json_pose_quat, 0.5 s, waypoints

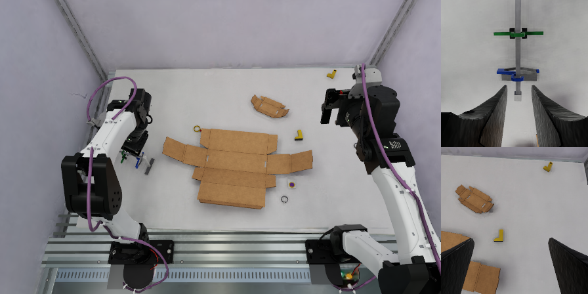R 339 -284 293, 94 4 -34, 5 -100 1, 85. L 307 342 107, 11 49 -87, 97 -26 -3, 27. Camera -167 21 946, 50 4 -87, 0 -100 -4
{"right": {"position": [0.339, -0.284, 0.293], "rotation": [0.011, -0.820, -0.024, -0.572], "gripper": 0.085}, "left": {"position": [0.307, 0.342, 0.107], "rotation": [0.168, -0.769, -0.585, -0.197], "gripper": 0.027}}

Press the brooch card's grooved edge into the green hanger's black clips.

{"right": {"rotation": [0.010, -0.819, -0.023, -0.573]}, "left": {"position": [0.307, 0.338, 0.117], "rotation": [0.164, -0.767, -0.586, -0.203], "gripper": 0.028}}
